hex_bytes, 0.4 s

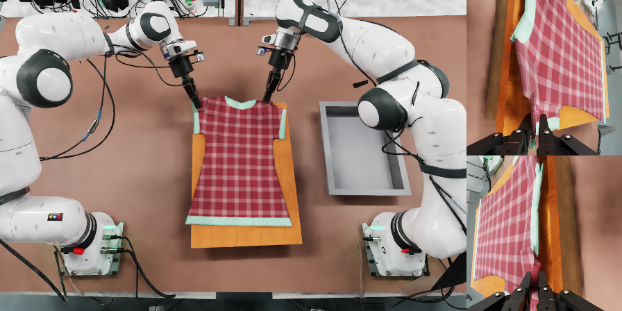R 120 909 570, -30 62 -73, -2 76 65, 11. L -139 903 539, 37 60 -72, 3 -78 -63, 13. Camera 1038, -1 94 35, 100 1 0

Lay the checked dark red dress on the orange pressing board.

8037F7802800800800FFF7FC7FC7F7800800800FFF
